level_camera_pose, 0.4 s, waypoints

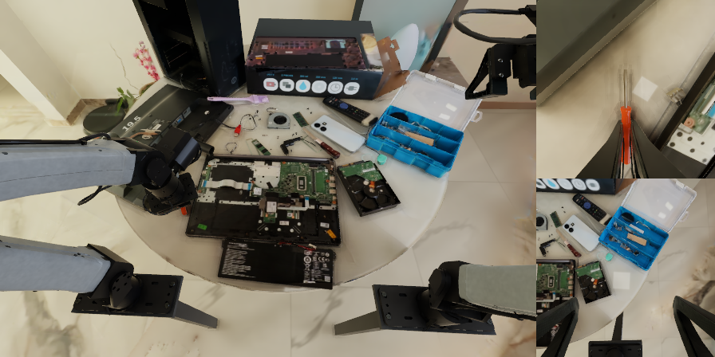R 370 249 332, 3 88 48, 100 0 -6, 98. L -237 542 303, -12 96 24, 91 1 42, 9. Camera 556, -2 82 57, 100 3 0
R592562333503588548600500494098 L441636326488596524591501542009

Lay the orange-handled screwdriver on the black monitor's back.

L441632326488596524591501542000
